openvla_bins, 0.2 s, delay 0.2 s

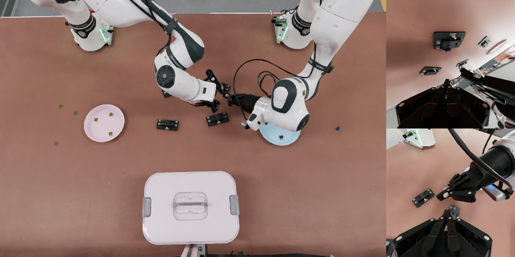R 100 -107 1023, 53 13 84, 44 80 -40, 3. L 141 -144 1039, -65 -35 67, -76 29 -59, 0. Camera 1034, -2 -35 -94

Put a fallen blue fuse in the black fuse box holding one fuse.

132 136 136 138 124 144 0 133 135 128 104 121 141 0
